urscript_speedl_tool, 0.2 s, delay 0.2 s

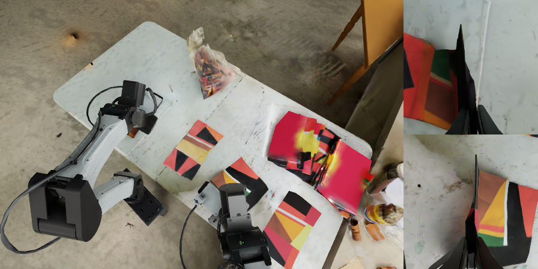R 65 676 93, -9 87 48, 62 -33 71, 9. L -204 683 382, -1 89 46, 87 23 -44, 9. Camera 787, 0 90 43, 100 0 0

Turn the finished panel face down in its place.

speedl(in_tool([-0.001, -0.001, 0.002, 0.00, 0.00, 0.00]), a=5) # right
rq_move(238) # right
speedl(in_tool([0.002, 0.000, 0.001, 0.03, 0.00, -0.01]), a=5) # left
rq_move(238) # left
